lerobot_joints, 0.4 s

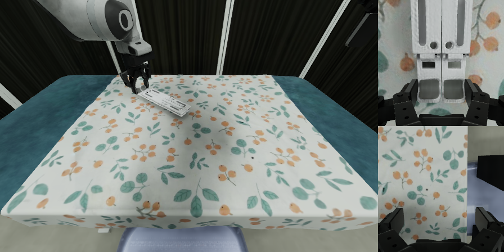R joints 1 -41 0 -153 1 112 45, 326 -245 308, -2 1 -100, -100 -1 2, 85. L joints 1 41 -3 -95 3 136 75, 681 232 47, -1 1 -100, -83 55 1, 54. Camera 137 -17 361, 70 4 -71, 5 -100 0
{"right_j1.pos": 0.8, "right_j2.pos": -40.8, "right_j3.pos": 0.0, "right_j4.pos": -153.4, "right_j5.pos": 0.6, "right_j6.pos": 111.8, "right_j7.pos": 44.8, "right_grip.pos": 100, "left_j1.pos": 1.0, "left_j2.pos": 41.5, "left_j3.pos": -2.9, "left_j4.pos": -95.2, "left_j5.pos": 3.3, "left_j6.pos": 136.2, "left_j7.pos": 74.8, "left_grip.pos": 63}

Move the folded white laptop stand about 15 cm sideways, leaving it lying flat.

{"right_j1.pos": 0.8, "right_j2.pos": -40.8, "right_j3.pos": 0.0, "right_j4.pos": -153.4, "right_j5.pos": 0.6, "right_j6.pos": 111.8, "right_j7.pos": 44.8, "right_grip.pos": 100, "left_j1.pos": 4.4, "left_j2.pos": 42.3, "left_j3.pos": -2.9, "left_j4.pos": -95.6, "left_j5.pos": 2.8, "left_j6.pos": 137.6, "left_j7.pos": 78.4, "left_grip.pos": 16}
